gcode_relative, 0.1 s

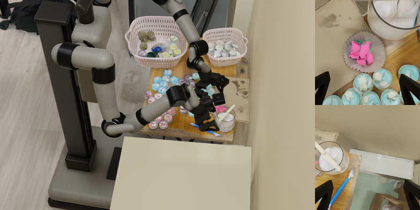R 562 -181 184, 65 17 -74, 26 -97 1, 89. L 545 23 76, 41 -28 -87, -55 -83 1, 89. Base. Camera 559 -1402 1782, -11 61 -78, 98 18 0

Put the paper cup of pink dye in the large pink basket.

T1 G91 G1 X0.0 Y0.0 Z0.0 A0.0 B0.0 C0.0 S89.9
T2 G91 G1 X0.2 Y-0.9 Z-2.1 A0.1 B0.3 C0.3 S90.0
